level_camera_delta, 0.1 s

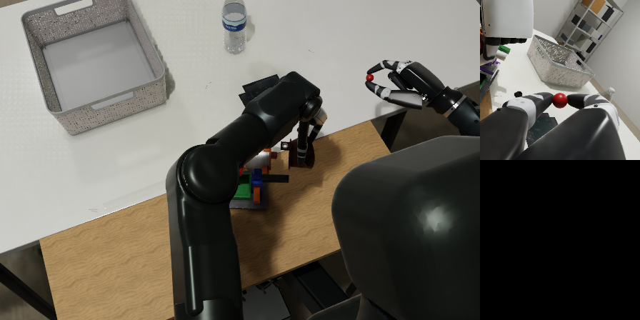R 262 840 651, -97 12 20, 11 -53 84, 12, tips -22 58 215, -15 88 209, -21 60 145, -42 70 137, -64 81 133. L 133 905 515, 10 90 -43, 35 38 86, 69, tips 22 70 187, 15 157 183, 26 99 132, 45 106 120, 66 117 112. Camera 1107, 0 88 48, 100 0 0

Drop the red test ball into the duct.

R500500500500500500488t500499500i500500500 L497499502501499501455t500500500
